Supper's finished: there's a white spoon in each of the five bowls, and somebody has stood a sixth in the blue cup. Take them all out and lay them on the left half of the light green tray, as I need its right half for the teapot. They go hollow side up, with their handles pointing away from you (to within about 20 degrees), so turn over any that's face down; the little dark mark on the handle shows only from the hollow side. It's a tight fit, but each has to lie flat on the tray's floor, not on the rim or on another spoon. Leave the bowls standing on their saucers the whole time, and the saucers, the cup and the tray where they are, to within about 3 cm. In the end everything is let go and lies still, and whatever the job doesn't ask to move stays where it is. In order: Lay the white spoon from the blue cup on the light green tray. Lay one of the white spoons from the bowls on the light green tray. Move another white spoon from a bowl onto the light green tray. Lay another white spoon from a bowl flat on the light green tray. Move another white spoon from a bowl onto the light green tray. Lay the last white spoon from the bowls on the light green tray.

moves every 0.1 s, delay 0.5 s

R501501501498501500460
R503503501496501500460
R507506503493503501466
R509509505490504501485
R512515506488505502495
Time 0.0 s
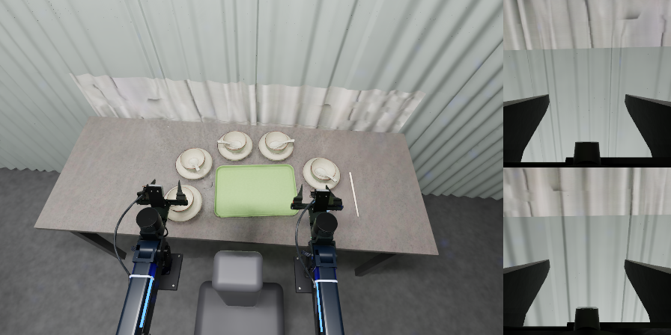C558 R558710361504512599400499504085 L428707363502509600400498502084

R515519507487507502500
R516522508487507502500
R516522508489507502500
R517521507490507502500
R517521507490507502500
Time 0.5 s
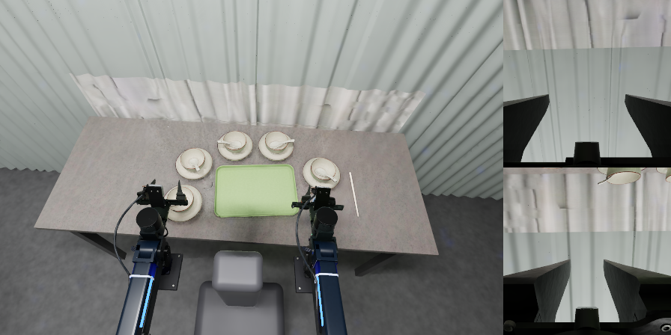C558 R561716362508528596400499509037 L428707363502509600400498502084

R516522508490507502500
R516522508491507501500
R517521508491507501500
R516518507493506501500
R512512506495504501500
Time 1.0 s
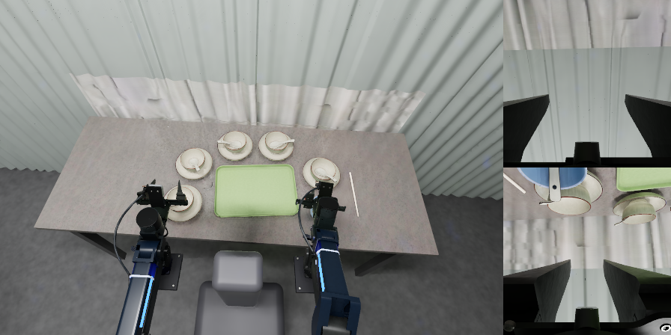C558 R567729364515549586402499518037 L428707363502509600400498502084

R509509505496503501500
R508508506497503500500
R507508505497503500500
R507505504499503500500
R506504504499502500500
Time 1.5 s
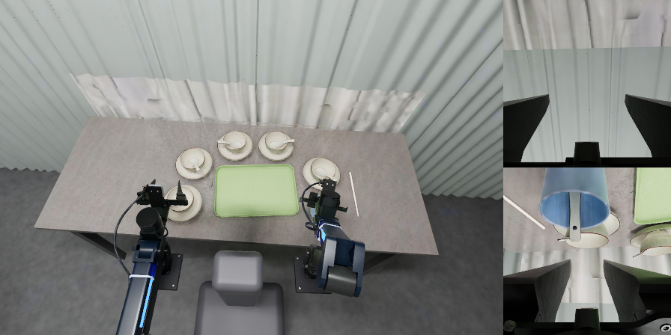C558 R574743366521566572404500528037 L428707363502509600400498502084

R506504504499502500500
R506505504499502500500
R505503503
R504502503500502500500
R504501503499502500500
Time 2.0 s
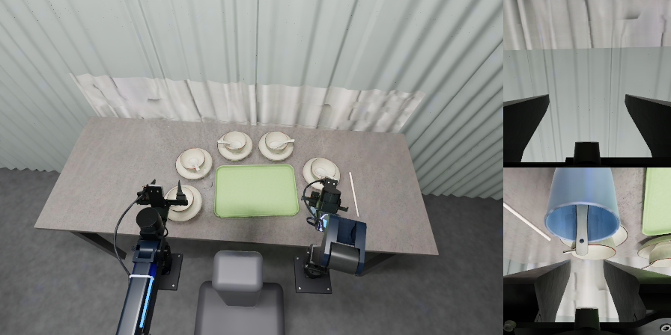C558 R576747367523570568405501531037 L428707363502509600400498502084

R504501503
R503501501
R502501500
hold
hold
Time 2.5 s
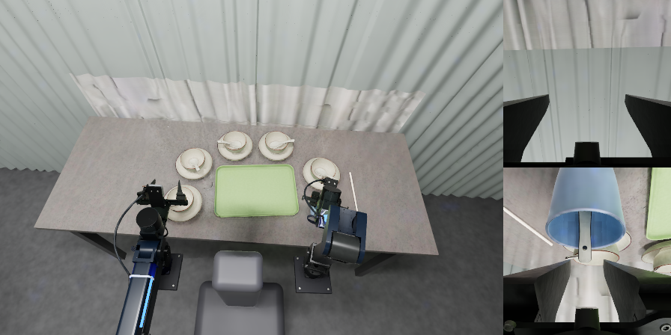C558 R577749368523572565405501532037 L428707363502509600400498502084

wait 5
R502503502
R503507504
R504510508
R503510512
R502507511
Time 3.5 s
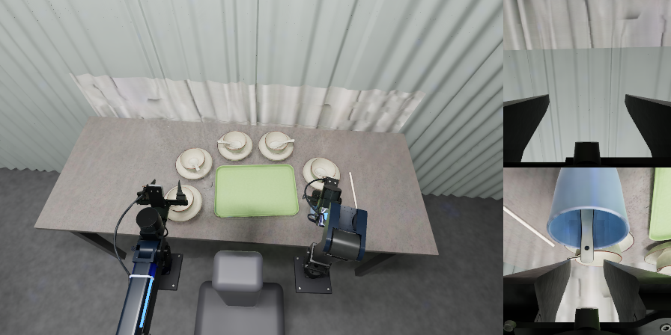C558 R578750369524572565406502533037 L428707363502509600400498502084

R502505508
R500503504501499500464
R499501501500499500464
R499501500499499500479
R498501499499499500484
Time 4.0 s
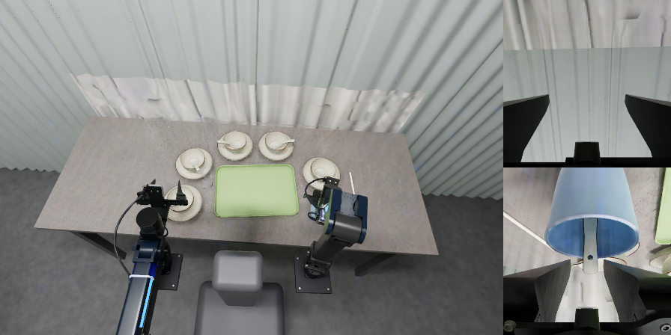C558 R580754372525573564406502535037 L428707363502509600400498502084

R498501499500499500484
R498501499500499500484
R498497499 L500501502498499498460
R499493500 L501502504497499497460
R499484500 L502502509495498494466
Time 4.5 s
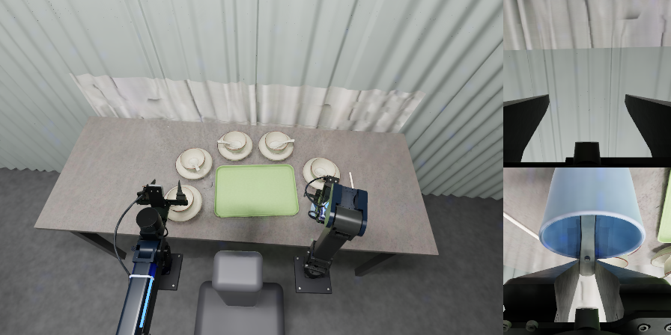C558 R580755373525572565406502535017 L428707363502509600400498502084

R499477501 L502500512493496491485
R499475501 L503501518491494488495
R499476499 L504503522490492486500
R499475499 L506504525490491484500
R500475499 L507504527490490484500
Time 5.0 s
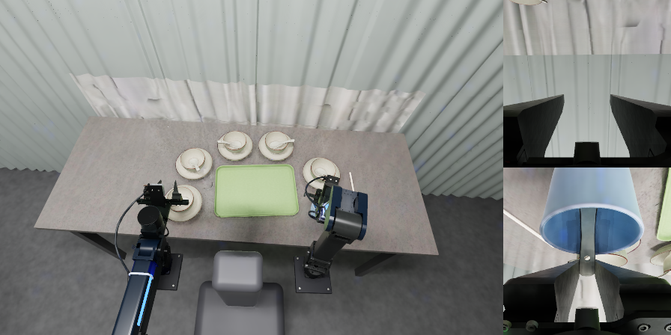C558 R580752373525572565406502534017 L429710365502515599400501502046

R499475503495499500490 L508506528490489484500
R497476506492498499490 L509509529490489484500
R489478509487496499490 L509510530490489484500
R483481510482495499490 L510511531490488485500
R474494508480496501490 L511513531489488485500
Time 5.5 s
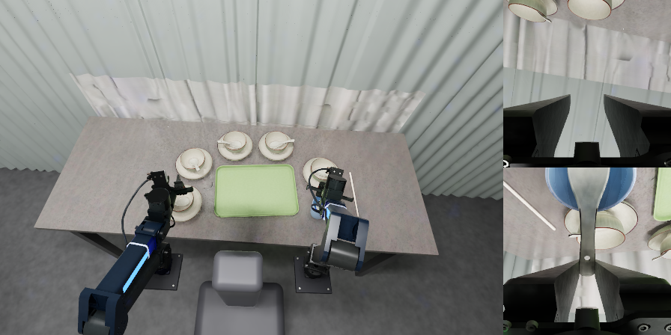C558 R581738374525571566406502534017 L432715375497537593403521489037

R470506504479497503490 L511515529488488485500
R468516501481499504490 L511516529488488485500
R469517502484500503490 L513517529488488485500
R470518503486500503490 L514518529488488486500
R471518503487500503490 L513518528488488486500
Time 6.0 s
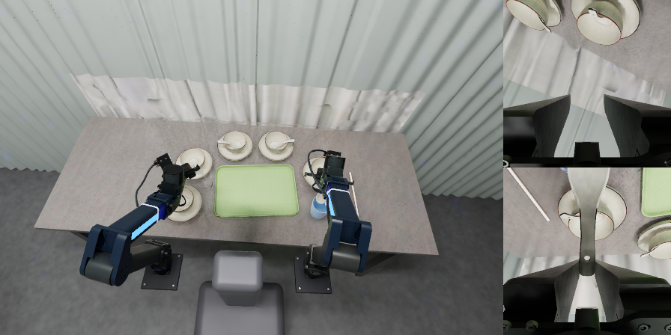C558 R574727381521582553404508526017 L437721389493555583414539468037

R471519503488500502490 L513518527488488486500
R471520503488500502490 L513518527488488485500
R471520502488500503490 L513519527487488486500
R471520502488500503490 L513520527487488486500
R470521501489500503490 L512521526487488486500
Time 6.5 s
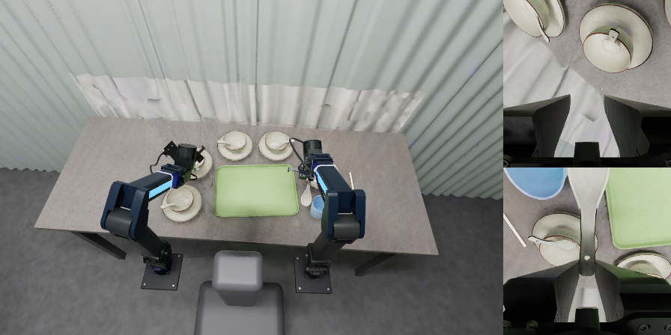C558 R558735384514594531402509519017 L443729404493571570432548444037

R470521501489500503490 L512521526487488486500
R470521501488500502490 L513521526487488486500
R470521500488500502490 L513521525486488487500
R471522499489500502490 L513523524486487487500
R471522499489500502490 L512524523486487486500
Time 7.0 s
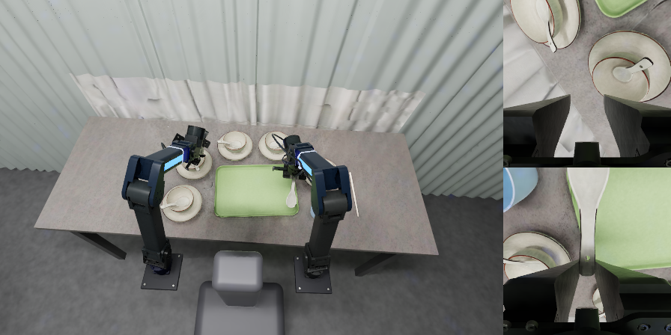C558 R545743386510598515402508516017 L449736417499583556453549427037

R471522499489500502490 L512525522486488486500
R471522498488500502490 L512525522487488486500
R472522497488500502490 L511524517488489488500
R473523496488500502490 L510523512489490490500
R474523496489500502490 L507519507491493493500
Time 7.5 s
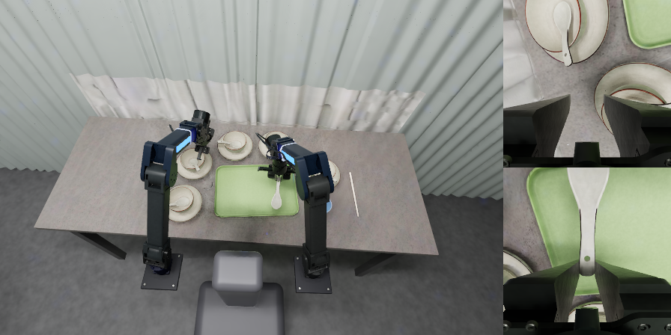C558 R530754389506600500401506512017 L455743432510590542479543412037

R477520495490501502490 L504515503493495495500
R484515495491501501490 L502512501495496497500
R488513495492500500490 L500511500496497499500
R491512494493500500490 L500510499497498499500
R492511493494500500490 L500510498497499500500
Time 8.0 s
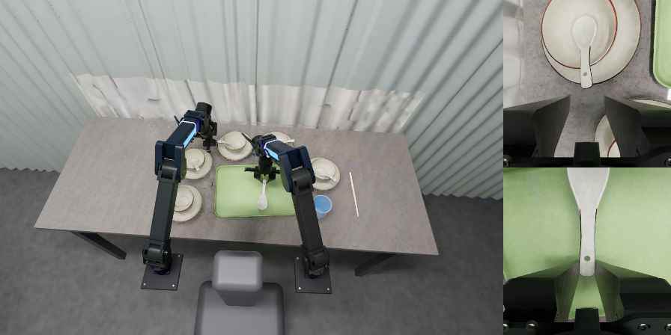C558 R516764391501599486401502510017 L461752443523592531502532405037

R494508494495501499490 L499509498
R495507495495501499490 L499509497
R496507494495500499490 L499508497
R497508493495500499490 L499508498
R497507494496500499490 L499508497
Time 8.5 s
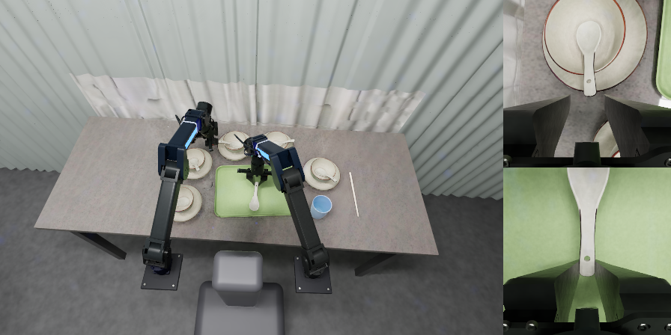C558 R507771392498597477400500509017 L462753445526592529508528404037

R497507494496500499490 L499507497
R498506494496500499490 L499503499
R500505493496501499490 L499503499
R501503493496501499490
R501502494497501499490
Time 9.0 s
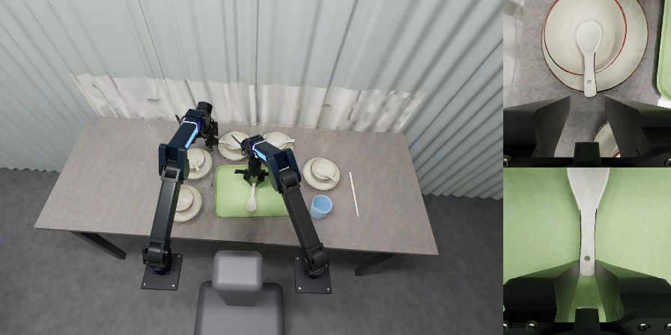C558 R505774392498597474400500509017 L462755445526592528508527404037

R502502494497500499490
R502503494497500499490
R502503494497500499490
R502502496
R501501498
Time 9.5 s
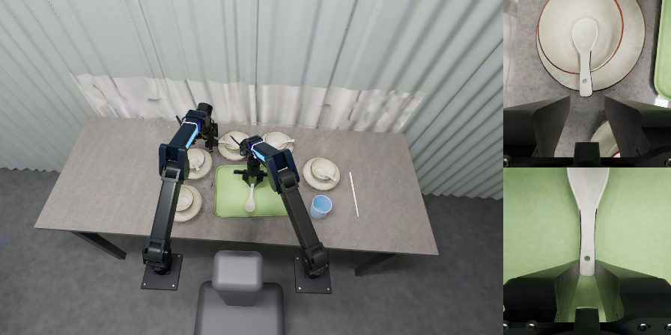C558 R504775392497596473400499509017 L462756444525593527508526404037

hold
hold
hold
hold
hold
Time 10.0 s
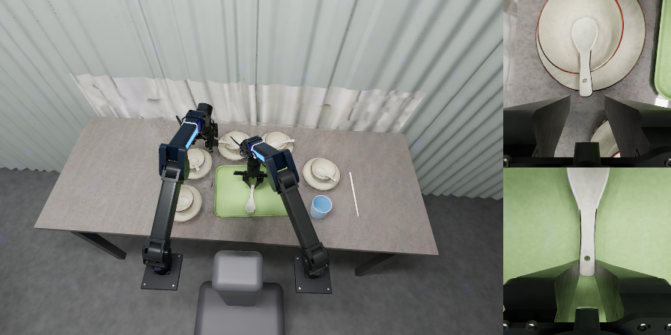C558 R504775390498596471400500509017 L462756444525593527508526404037

R500503497 L504502502
R500506495 L507505504501500499500
R499507497 L508512503
R497505501 L506516504
R498504502 L504513504
R499504501 L503509504
R499502500501501500520 L502504502500500500464
R499501500501500500520 L501503500499500500464
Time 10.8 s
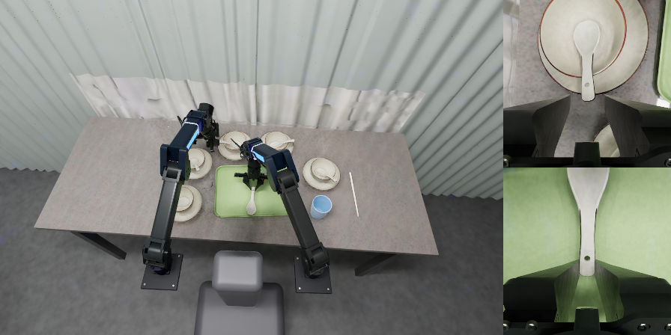C558 R505778389498595469400501509017 L464758445525593528508527404037

R499500501501500500516 L500502499499500500479
R499499502 L500502499499500500485
R499499502 L500502499499500500485
R499499501 L500502499499500500485
L500502499
